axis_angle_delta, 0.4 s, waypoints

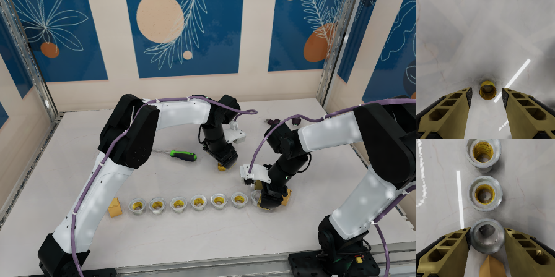R 205 -175 26, 4 40 -92, 100 -6 2, 47. L 359 -85 32, 15 -22 -96, -82 -57 0, 50. Camera -297 19 676, 77 -7 -64, -9 -100 0

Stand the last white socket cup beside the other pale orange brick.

right position: -0.3 0.0 -0.5; rotation: -0.21 0.95 -0.24 1.6; gripper: 4.3
left position: -0.3 0.3 -0.9; rotation: 0.79 0.61 0.00 1.1; gripper: 4.9
